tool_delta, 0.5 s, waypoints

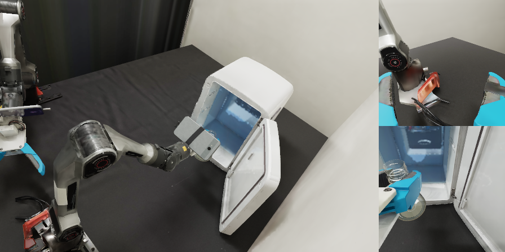R 275 698 674, 66 28 69, 72 0 -69, 38. L -318 711 389, 33 18 -93, -94 12 -31, 133. Camera 851, 18 69 70, 97 -26 0

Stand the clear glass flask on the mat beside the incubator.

R480449444510501497495 L500500500500500500500
